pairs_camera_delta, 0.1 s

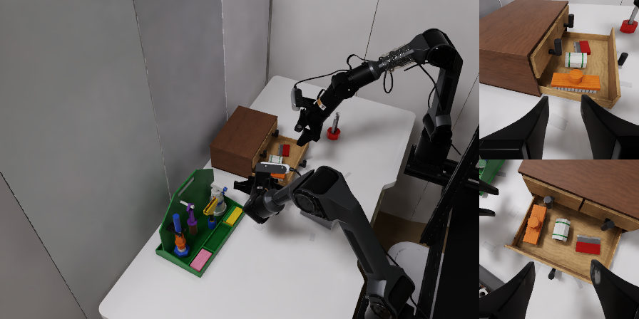R 188 -75 1346, -47 62 63, 0 -71 70, 63. L 73 59 1303, 12 -31 94, 99 11 -9, 36. Camera 1046, 0 -70 -71

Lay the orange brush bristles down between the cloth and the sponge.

R: position x=+0 y=+0 z=+0 grip=+1 | L: position x=+8 y=-9 z=+9 rotation rx=-0.5 ry=+2.4 rz=+2.4 grip=+1
